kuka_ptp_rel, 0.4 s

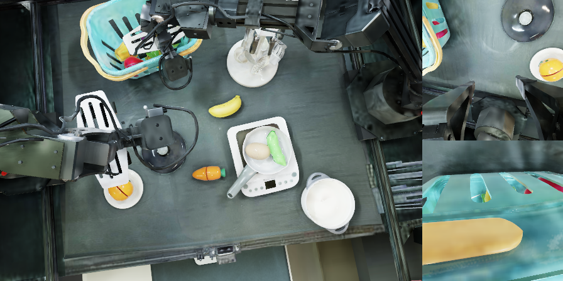R joints -20 47 -36 -4 63 -127, 221 108 51, 15 23 -96, -33 93 17, 56. L joints -16 -7 18 16 85 -23, -19 181 197, 29 3 -96, -95 -8 -29, 51. Camera -132 11 712, 14 -2 -99, -14 -99 0

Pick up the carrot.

R: PTP_REL {A1 -1.19, A2 -9.95, A3 6.09, A4 0.54, A5 3.47, A6 -1.45}
R: GRIP(55.5)
L: PTP_REL {A1 3.08, A2 15.16, A3 -12.51, A4 -8.67, A5 -4.41, A6 6.36}
L: GRIP(51.6)
